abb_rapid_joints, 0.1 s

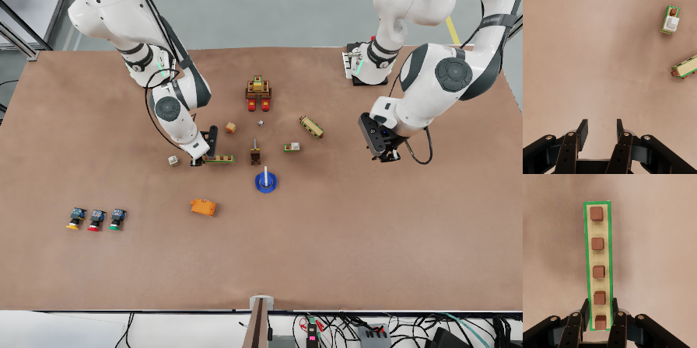R joints 49 22 -15 -131 14 152 -64, 440 -236 40, -1 1 -100, 100 -4 -1, 31. L joints -29 -1 11 -132 0 132 59, 496 382 209, 1 -2 -100, -97 -25 0, 41. Camera 826 28 928, -33 -2 -94, 0 100 -2
T_ROB_R: MoveAbsJ [49.3,21.9,-15.3,-131.2,13.8,152.2,-64.1], vmax, fine, tool0;
T_ROB_R: g_MoveTo 31.4;
T_ROB_L: MoveAbsJ [-28.8,-0.9,11.3,-131.6,0.0,132.0,59.4], vmax, fine, tool0;
T_ROB_L: g_MoveTo 41.4;

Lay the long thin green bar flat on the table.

T_ROB_R: MoveAbsJ [49.7,22.3,-15.3,-133.7,12.9,156.3,-66.1], vmax, fine, tool0;
T_ROB_R: g_MoveTo 0.0;
T_ROB_L: MoveAbsJ [-28.5,0.8,11.6,-130.2,0.7,131.4,57.9], vmax, fine, tool0;
T_ROB_L: g_MoveTo 40.9;
